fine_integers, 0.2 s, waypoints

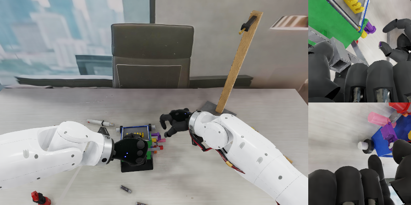R 510 -67 94, -20 65 -74, -98 -11 18, 23, tips -17 -131 191, -8 -160 191, -19 -117 104, -8 -115 99, 5 -116 88. L 407 41 117, 43 5 -90, 9 -100 -1, 16, tips -13 142 198, -10 162 189, -13 122 113, 1 121 103, 13 122 90. Camera 90 -16 695, 69 -1 -73, -2 -100 0
50992,-6657,9428,-19090,18233,9041,2328,-1681,-13148,19143,-797,-16029,19123,-1908,-11738,10441,-841,-11536,9861,483,-11617,8790,40718,4078,11678,-30317,-1414,-6908,1628,-1317,14218,19755,-1019,16216,18945,-1301,12194,11335,124,12109,10273,1323,12199,9038

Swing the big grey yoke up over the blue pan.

51008,-6650,9422,-19091,18223,9035,2620,-1647,-13167,19128,-779,-15993,19101,-1909,-11739,10441,-853,-11543,9847,482,-11618,8789,42833,4314,12779,-30711,-1568,-5052,0,-1323,14268,19736,-1022,16223,18949,-1303,12195,11334,122,12110,10271,1322,12200,9037
